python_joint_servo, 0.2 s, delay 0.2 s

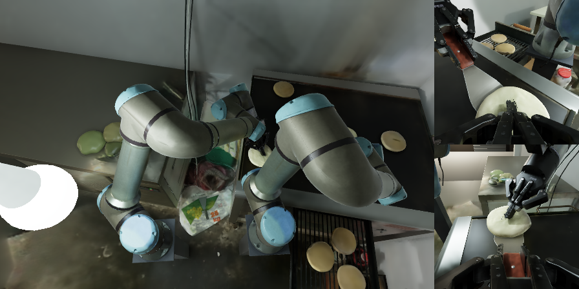R joints 14 -84 127 -84 -64 21, 296 -373 251, 26 77 -58, 95 -32 0, 28. L joints 42 -56 96 -114 -138 -68, 338 -250 226, -69 -34 -64, -46 89 1, 0. Camera -108 -23 1178, 47 -2 -88, -5 -100 0
right.servo_j([0.252, -1.461, 2.212, -1.459, -1.117, 0.375])
right.gripper.move(0.028)
left.servo_j([0.725, -0.977, 1.669, -1.988, -2.411, -1.189])
left.gripper.move(0.000)

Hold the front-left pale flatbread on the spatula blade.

right.servo_j([0.253, -1.463, 2.213, -1.455, -1.114, 0.377])
right.gripper.move(0.000)
left.servo_j([0.726, -0.982, 1.667, -1.982, -2.411, -1.187])
